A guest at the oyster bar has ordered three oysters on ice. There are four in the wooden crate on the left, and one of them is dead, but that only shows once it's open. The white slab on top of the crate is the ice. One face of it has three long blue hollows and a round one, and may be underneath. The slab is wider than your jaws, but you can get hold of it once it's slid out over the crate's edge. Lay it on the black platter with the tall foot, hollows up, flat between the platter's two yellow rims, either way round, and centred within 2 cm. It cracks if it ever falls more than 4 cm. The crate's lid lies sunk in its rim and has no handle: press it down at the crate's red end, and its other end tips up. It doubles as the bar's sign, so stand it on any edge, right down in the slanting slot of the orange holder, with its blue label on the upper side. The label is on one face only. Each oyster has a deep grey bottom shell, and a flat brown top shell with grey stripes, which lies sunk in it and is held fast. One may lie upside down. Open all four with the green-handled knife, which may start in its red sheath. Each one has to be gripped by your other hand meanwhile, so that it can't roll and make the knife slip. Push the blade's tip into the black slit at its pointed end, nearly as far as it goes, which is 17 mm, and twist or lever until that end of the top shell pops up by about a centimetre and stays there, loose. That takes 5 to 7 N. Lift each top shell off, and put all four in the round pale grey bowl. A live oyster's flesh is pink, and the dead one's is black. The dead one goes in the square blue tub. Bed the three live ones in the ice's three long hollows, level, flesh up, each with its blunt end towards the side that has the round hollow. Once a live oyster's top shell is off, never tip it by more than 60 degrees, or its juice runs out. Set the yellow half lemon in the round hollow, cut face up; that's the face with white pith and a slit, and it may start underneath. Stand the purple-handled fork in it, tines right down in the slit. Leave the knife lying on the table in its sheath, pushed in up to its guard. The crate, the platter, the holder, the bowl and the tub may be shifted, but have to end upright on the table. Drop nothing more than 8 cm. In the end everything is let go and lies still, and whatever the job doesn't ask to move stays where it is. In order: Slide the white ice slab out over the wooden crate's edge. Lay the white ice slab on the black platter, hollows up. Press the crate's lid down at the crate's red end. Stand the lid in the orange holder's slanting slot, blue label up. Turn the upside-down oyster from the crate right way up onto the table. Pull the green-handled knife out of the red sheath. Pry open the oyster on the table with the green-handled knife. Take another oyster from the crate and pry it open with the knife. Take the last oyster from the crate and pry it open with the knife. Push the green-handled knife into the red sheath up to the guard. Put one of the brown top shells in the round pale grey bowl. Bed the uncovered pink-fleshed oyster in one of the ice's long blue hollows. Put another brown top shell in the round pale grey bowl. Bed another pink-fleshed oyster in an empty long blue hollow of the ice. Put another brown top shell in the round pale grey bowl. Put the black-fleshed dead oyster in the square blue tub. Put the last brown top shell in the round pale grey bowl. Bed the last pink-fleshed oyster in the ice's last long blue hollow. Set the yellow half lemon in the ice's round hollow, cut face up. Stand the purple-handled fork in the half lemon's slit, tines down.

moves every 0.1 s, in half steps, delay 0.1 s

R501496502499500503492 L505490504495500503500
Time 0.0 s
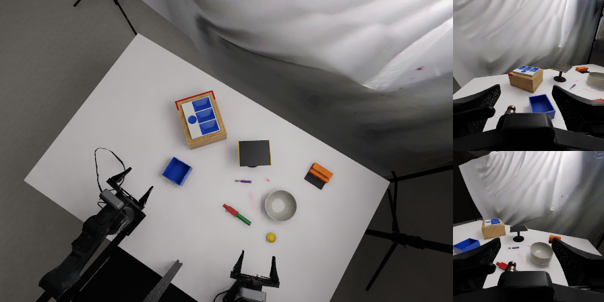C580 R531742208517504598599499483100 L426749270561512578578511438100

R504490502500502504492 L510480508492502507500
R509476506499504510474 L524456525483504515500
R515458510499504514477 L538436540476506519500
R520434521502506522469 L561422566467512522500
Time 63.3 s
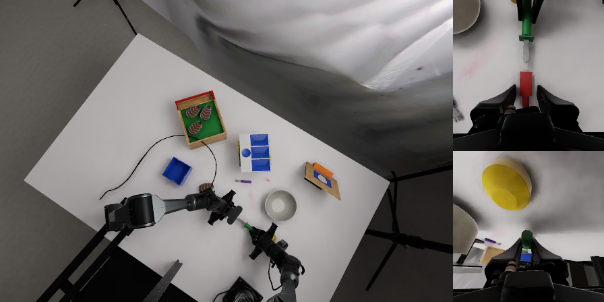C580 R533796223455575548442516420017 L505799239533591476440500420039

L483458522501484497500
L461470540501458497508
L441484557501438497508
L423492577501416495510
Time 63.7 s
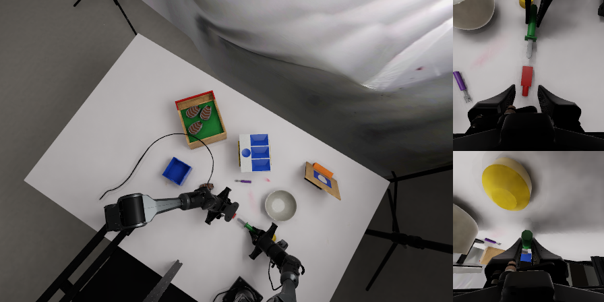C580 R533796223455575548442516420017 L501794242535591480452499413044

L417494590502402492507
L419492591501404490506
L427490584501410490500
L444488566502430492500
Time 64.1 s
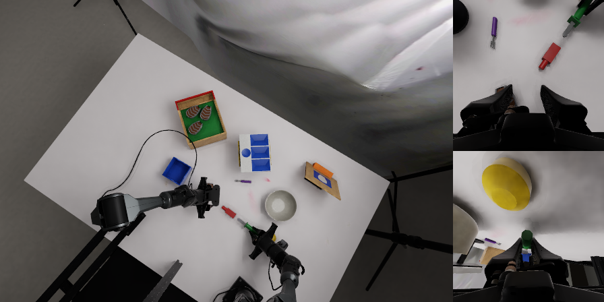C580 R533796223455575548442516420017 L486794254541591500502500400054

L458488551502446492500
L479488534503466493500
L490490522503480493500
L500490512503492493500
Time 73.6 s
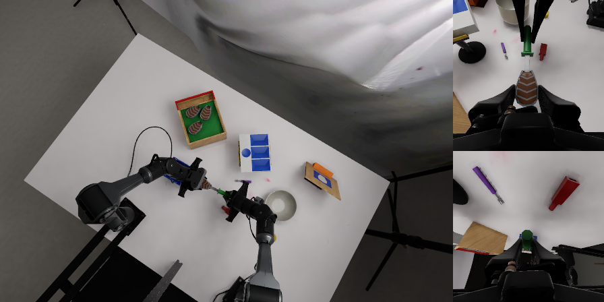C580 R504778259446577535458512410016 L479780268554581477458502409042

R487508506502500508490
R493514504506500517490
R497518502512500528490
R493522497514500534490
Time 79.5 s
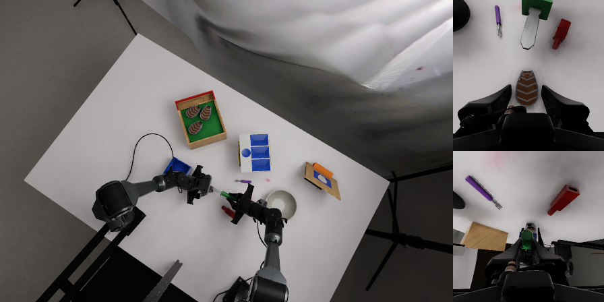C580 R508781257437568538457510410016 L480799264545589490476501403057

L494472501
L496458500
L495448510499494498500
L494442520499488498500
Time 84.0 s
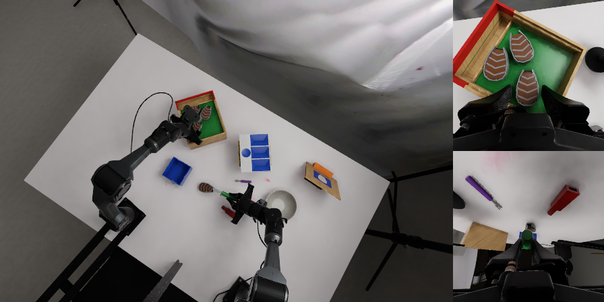C580 R508781257437568538457510410016 L469779326530590532572501430057

L500500500500498500460
L500500500500498500460
L498498501500500500460
L500500500500500500460
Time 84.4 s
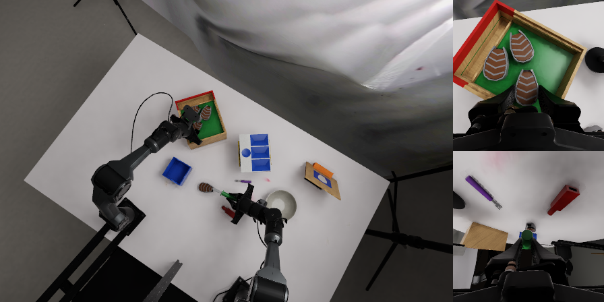C580 R508781257437568538457510410016 L469779326530590532572501431042

L500500500501500502460
hold
hold
hold
hold
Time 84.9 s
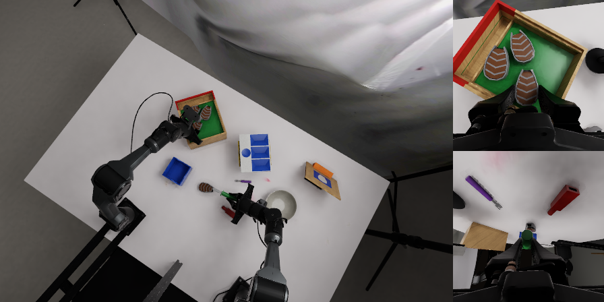C580 R508781257437568538457510410016 L469779326530590532573501431042

R508494498500500496490 L500492500
R515490493498500489490 L500484500
R526482489498498485490 L499466498
R532480488496498481490 L499450498
R530482489497498483490 L504438484501510497490
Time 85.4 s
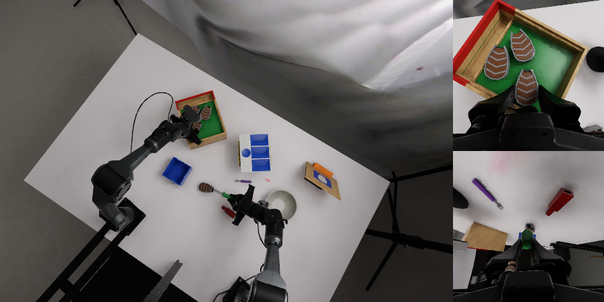C580 R510779256440571537459512410016 L468779326529590532572501431042

R529484490496498486490 L509432469504518495490
R513492494498500492490 L517444431506542494490
R500496500 L524462397505558492490
R483500506 L528482361502578492490
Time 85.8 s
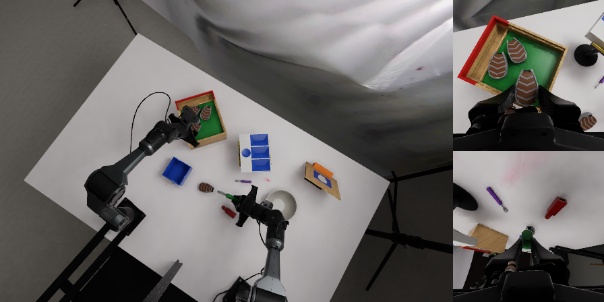C580 R513777255445576535460514409016 L469771320534589529563502422042

R472504512 L533490347504588491490
R468504517 L536502343504592488490
R469506519 L537514342506592487490
R481506514 L534530344504590488490
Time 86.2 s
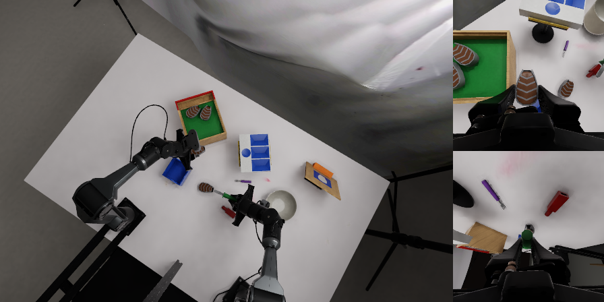C580 R509777256445576535461514409016 L472772297546588510520501402042

R488508512 L532540348504588488490
R495506508 L527536371504574488490
R498506508 L525528394503562489490
R498506508 L520514432502540492490
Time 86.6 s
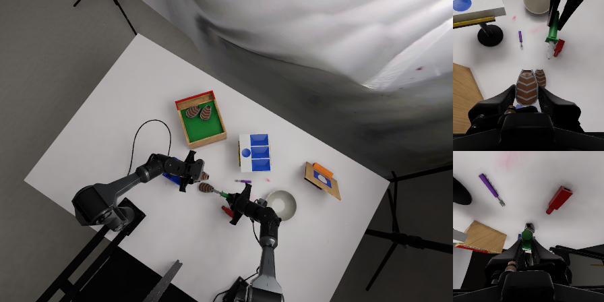C580 R507777256446576535461514409016 L476779274550586488473502404042

R500506507 L512508458501524495490
R499504505 L507504477498510497490
L505502485
L505500490
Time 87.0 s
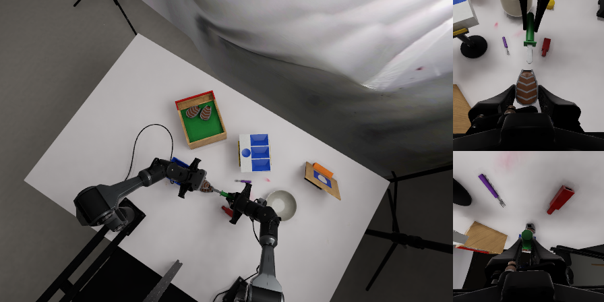C580 R507778257446576535460514409016 L477780268550585483461505408042

L504500491
L504500491
L504500491
L502500492
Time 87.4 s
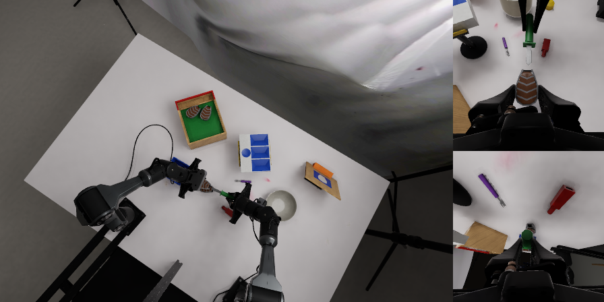C580 R507778257446576535460514409016 L478780268551584483461505408042

L501500495
hold
hold
hold
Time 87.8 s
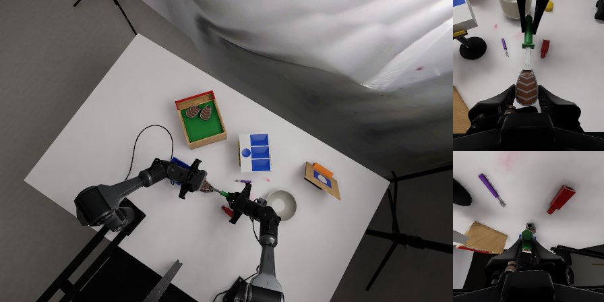C580 R507778257446576535460514409016 L478780267551584482461504408042

hold
R498500501
R495500503
R491500505499498498490
R488498507
R491502505
R497508502
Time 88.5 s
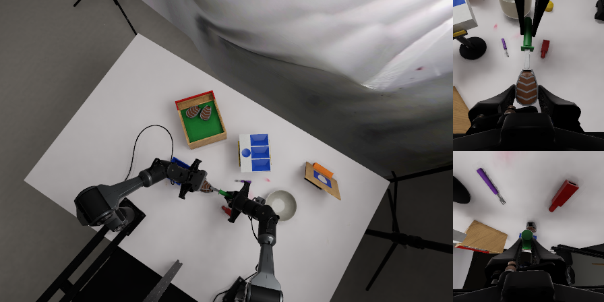C580 R505777259445576535460513409016 L478780267551584482461504408042

R502512499
R502510499
R502506499
R501504497
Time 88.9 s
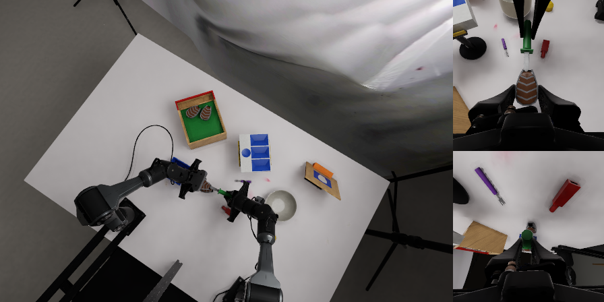C580 R505779259446576535460513409016 L478780267551584482461504408042

R501504497
R501504497
R501504497
R501502497
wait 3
R501502497
R501504497
R496504498
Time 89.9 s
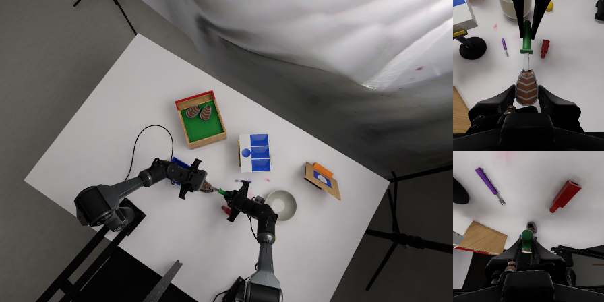C580 R505779259446576535460513409016 L478780267551584482461504408042

R495504499
R489504502
R484504505
R483504506499500503490
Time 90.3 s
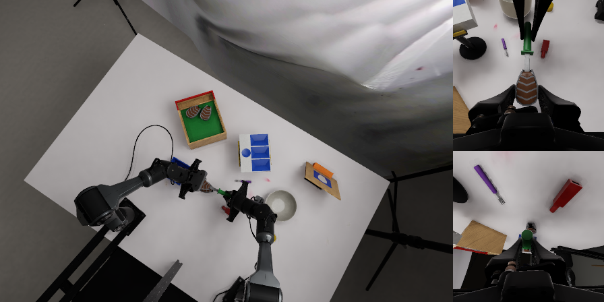C580 R504779259446577535462514409016 L478781267551584482461504408042

R485504507501500506490
R491508508506502517490
R494512506510500529490
R495516503514500534490
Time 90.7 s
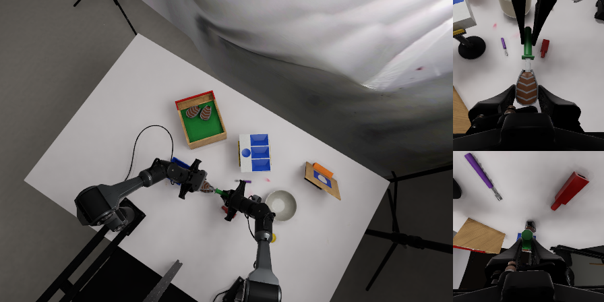C580 R502780260442574535462514409016 L478781267551584482461504408042

R497516502513500537490
R497512502511500530490
R494512501510500529490
R494512501510500529490
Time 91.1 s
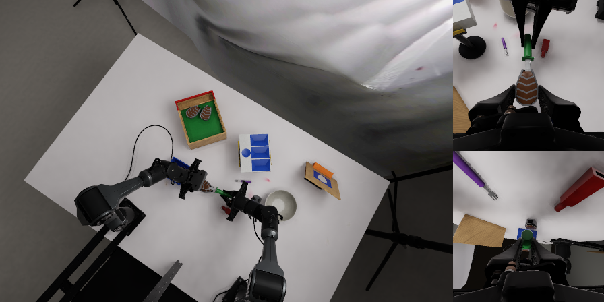C580 R502783260431560540460514409016 L478781267551584482461504408042

R494510501509500527490
R494506501506500522490
R496504500503500517490
R497502499500500512490
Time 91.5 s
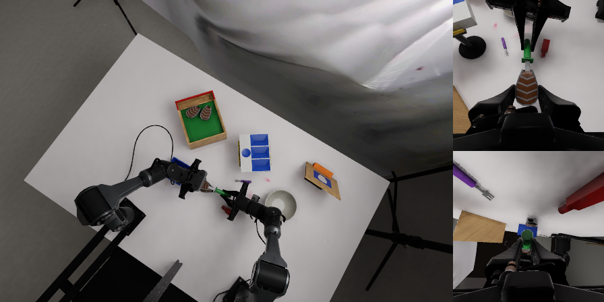C580 R501785261424550542459514410016 L478781267551584482461504408042

R499500498500500507490
hold
hold
hold
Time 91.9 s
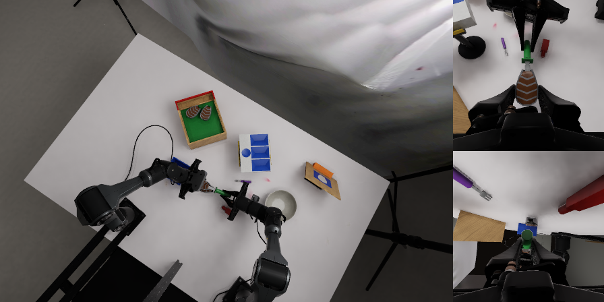C580 R501785261423548542459514410016 L478781267551584482461504408042

hold
hold
hold
hold
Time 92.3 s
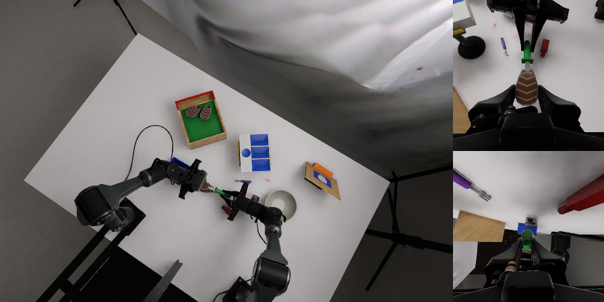C580 R501785261422547542459513410016 L478781267551584482461504408042

hold
R505496497498502497490 L499498503
R510496494495502491490 L498498504
R526488484490502480490 L495496503
R540482478488504472490 L493496504
R562476463488504468490 L511498498500500504490
R577474449489504470490 L529500494501498506490
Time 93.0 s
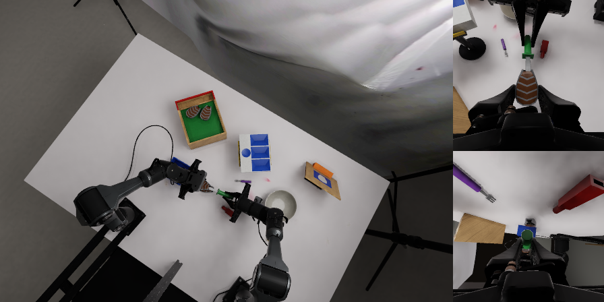C580 R506782257428557540460513409016 L478780267551584482460504408042

R585486439492502479490 L562518483500496512490
R586498434494502487490 L584542473499496517490
R566512443497500495490 L593568472500494519490
R548518452 L591582477500494516490
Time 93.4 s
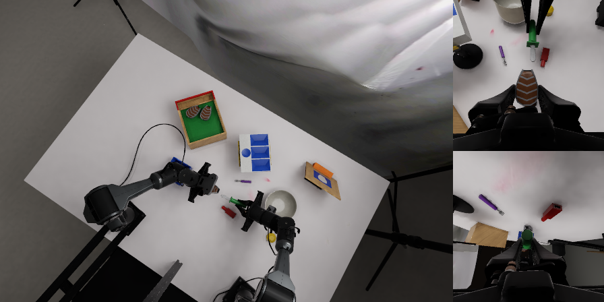C580 R518781249434564540458512410016 L489781263547586480460501408042

R525512471 L571578485501494513490
R511508484 L551568492502494511490
R502504492 L526552501503496505490
R498504492 L513540506
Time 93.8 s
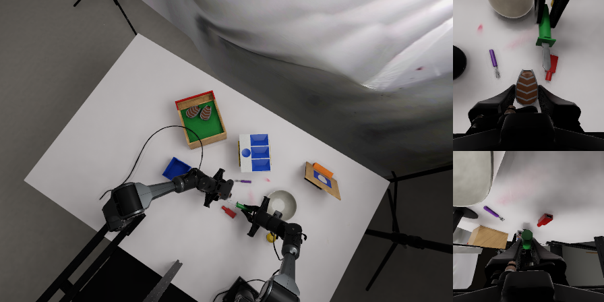C580 R523783246434564540458513410016 L500792259541589480462497408042

R499502494 L502536508
R499502494 L501536506
R499502494 L500532504
L498530504
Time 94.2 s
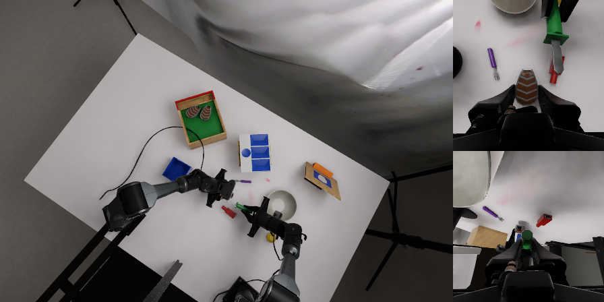C580 R523783245434564539459513410016 L502796259542589482462498407042

L495524503
L492520502
L492518502
L492518502
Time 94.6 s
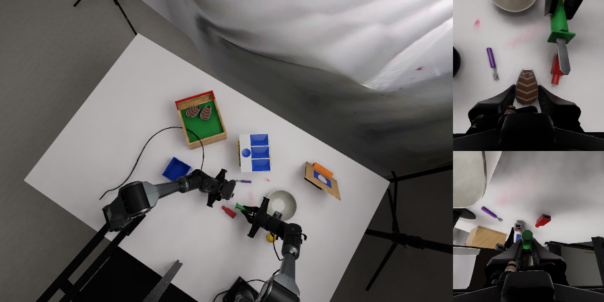C580 R523783245434564539459513410016 L502797259542589482462499407042

L492516502
L494512501
L496506500
hold
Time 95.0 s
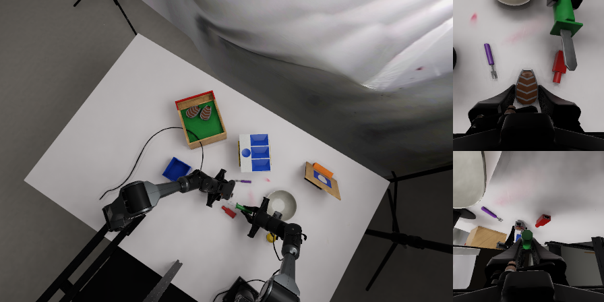C580 R523783244434564539459513410016 L501799260541589482463499407042

hold
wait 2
L500500500500500500517
L500500500500500500517
L500500500500500500515
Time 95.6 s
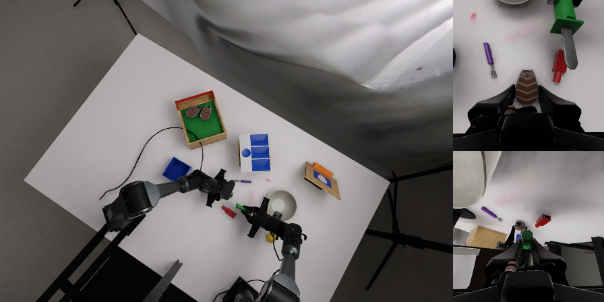C580 R523783244434564539459513410016 L501799260541590482463499407049

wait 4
L498492501
L498484501
L494472501
L493458504
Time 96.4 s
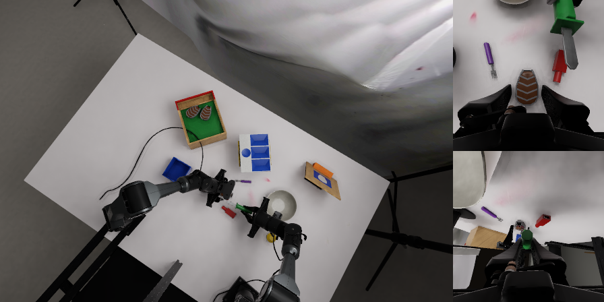C580 R523783244434564539459513410016 L501799260541590483463499407057

L490448515500494500500
L487446524499488503500
L483438557500470500500
L481432584502456499500
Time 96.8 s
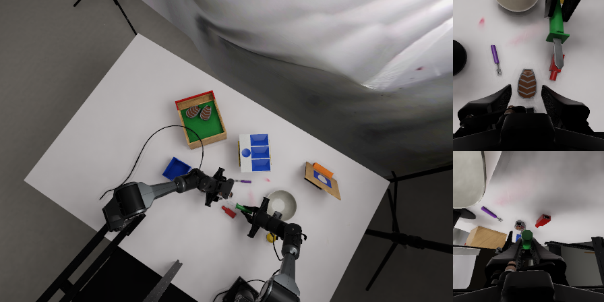C580 R523783244434564539459513410016 L499793261541590484466498406057

L476416615502440499495
L471406634502430499495
L466402645502422499495
L463402647503420498500
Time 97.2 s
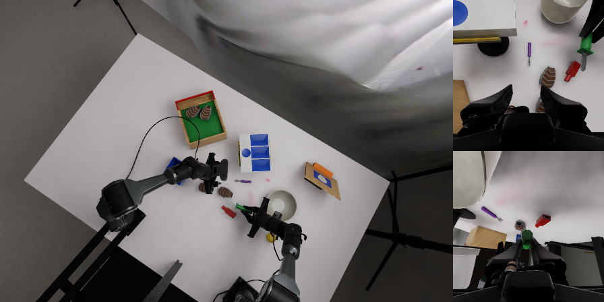C580 R523783244434564539459513410016 L495780281543590500504498400052

L461418648503420498500
L459434649502418499500
L458458654502416499500
L455484658502412499500
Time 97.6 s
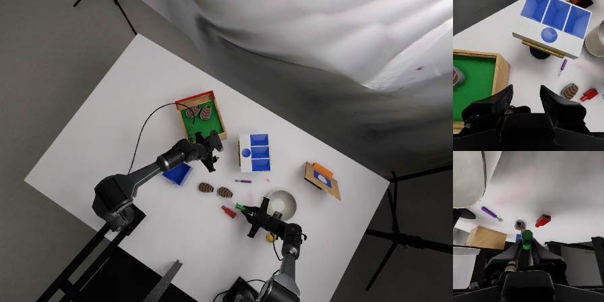C580 R523783244434564539459513410016 L491770302540590518542500409051

L453504662500410500500
L451512663500410500500
L457508641501422502500
L460504620503434501500
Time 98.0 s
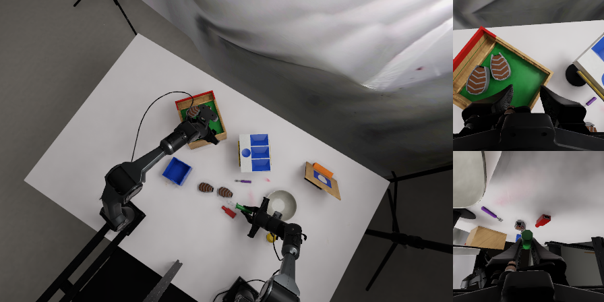C580 R523783244434564539459513410016 L485771327527590534580499440051

L472500580503456501500
L480496552503470501500
L488492526503484501500
L493490516503492501500
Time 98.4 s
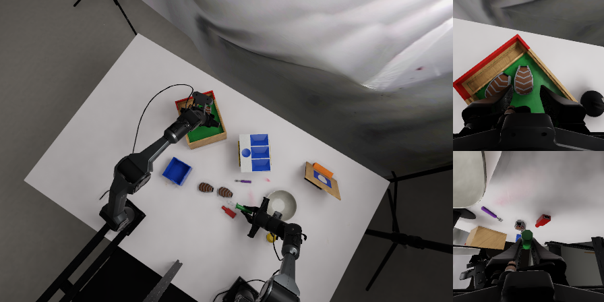C580 R523783244434564539459513410016 L481773339517590540592500461051

L495490510
L495490510
L495492510
L495490510
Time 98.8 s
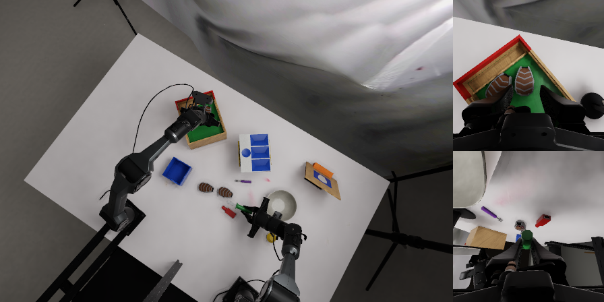C580 R523783244434564539459513410016 L481773339516590540593500462051

L495492508
L496496505
hold
hold
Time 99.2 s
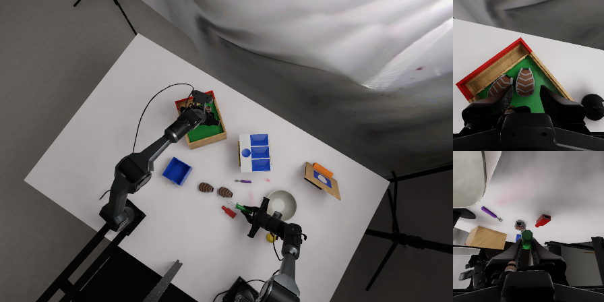C580 R523783244434564539459513410016 L481772340516590541593501463051

hold
L500502500
L499504503
L500508504
L500514504
L503522505
L504528507
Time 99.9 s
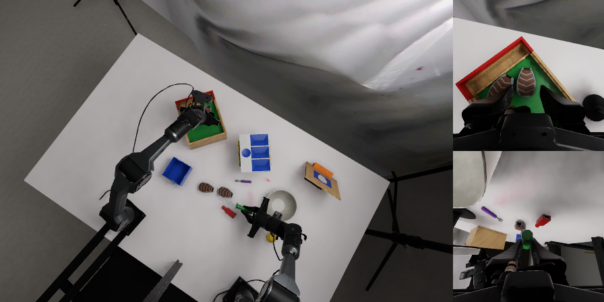C580 R523783244434564539459513410016 L481773341515590541593501463051

L504532507
L503534505
L502528503
L501520502
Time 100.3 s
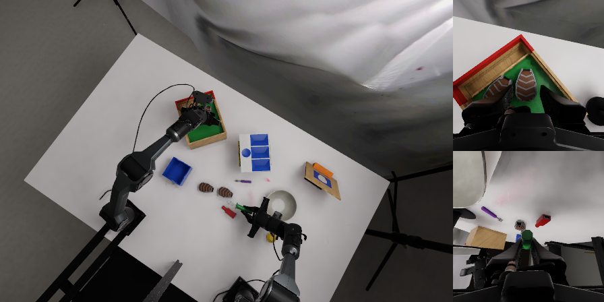C580 R523783244434564539459513410016 L481777342516590541593501463051

L500514500
L500510500
L502508499
L502508499
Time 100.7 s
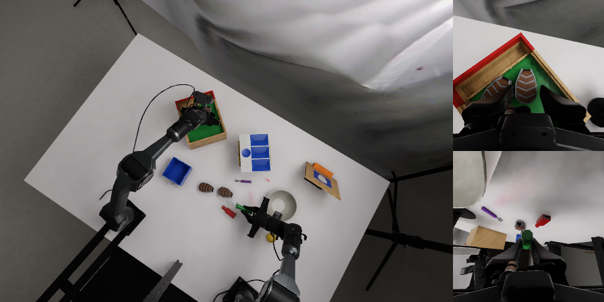C580 R523783244434564539459513410016 L481778342516590541593501463051

L502508499
L501508497
L499506498500500500460
L500502500500500500460
L502500499500500500460
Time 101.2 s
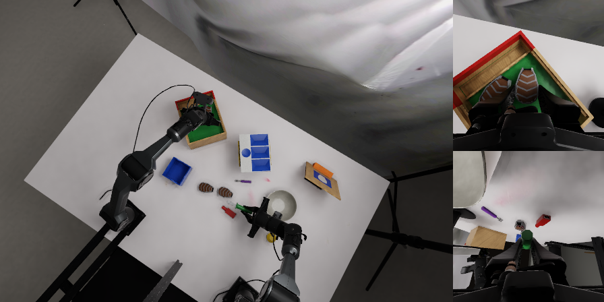C580 R523783244434564539459513410016 L481779342516590541593501463042

L500500500500500500460
L500500500500500500460
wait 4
R494494509498500497490 L500492500
R489488516496500493490 L500484500
R477476535492502486490 L499466498
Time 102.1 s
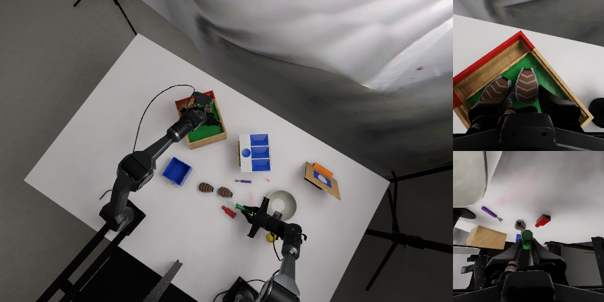C580 R522783245434565538459512409016 L481779342516590541593501463042

R469468554488504479490 L499450498
R469466561487506478490 L503434486498510501490
R471466560487508478490 L508422471497520499490
R484478543491508485490 L517430439494544501490
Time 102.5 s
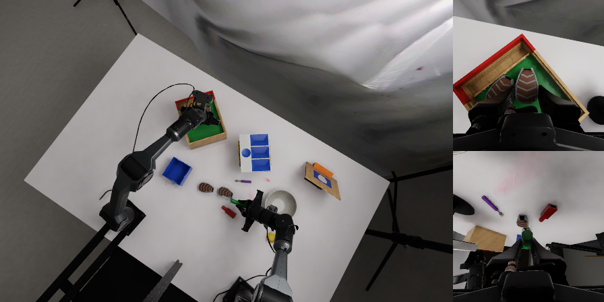C580 R517778251440573533461509408016 L480775341514591540592502461042

R493486530495508489490 L522442412489564502490
R496494521500504493490 L527468374488588503490
R494498520503504493490 L530490344486604504490
R484500524504504495490 L525504326489612497490
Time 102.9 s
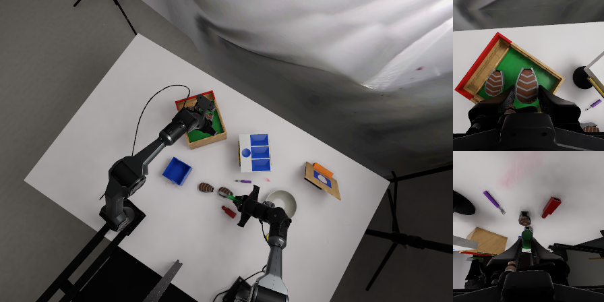C580 R514777254444577531460507409016 L482769324526594524568500427042

R475502529504504495490 L523508322492614491490
R474502530 L514506326498610480490
R472502531 L506504328502606476490
R482502528 L498510338506596471490
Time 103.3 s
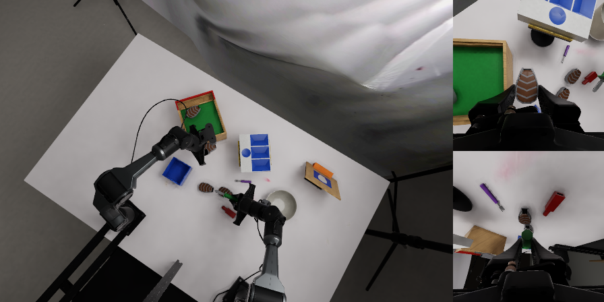C580 R510777256445578531460508409016 L482772299537593501520493402042

R490504522 L493518345508590467490
R498502520 L492526374509572469490
R500502519 L492530397509558473490
R500502519 L497522434508538479490
